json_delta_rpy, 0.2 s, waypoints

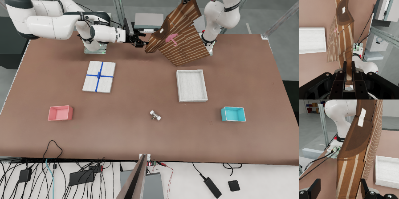R 184 -5 310, -27 87 -41, 96 29 -3, 70. L 227 187 606, -31 20 -93, -95 -12 29, 12. Camera 872 33 1034, -31 -1 -95, -2 100 0

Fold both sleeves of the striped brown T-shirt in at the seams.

{"right": {"position": {"x": 0.5, "y": 10.0, "z": -8.6}, "rotation": {"roll": 0.1, "pitch": -1.6, "yaw": 0.0}}, "left": {"rotation": {"roll": 0.0, "pitch": 0.0, "yaw": -0.1}, "grip": 0.00}}
